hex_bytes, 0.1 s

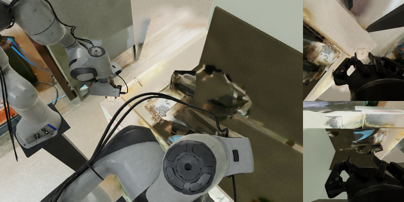R 172 572 187, 36 87 35, -69 0 72, 88. L -230 952 616, 0 100 0, -100 0 6, 50. Camera 972, 0 85 52, 100 1 0

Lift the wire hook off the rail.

8008008008008008000007E17E773C8047FA7D670E
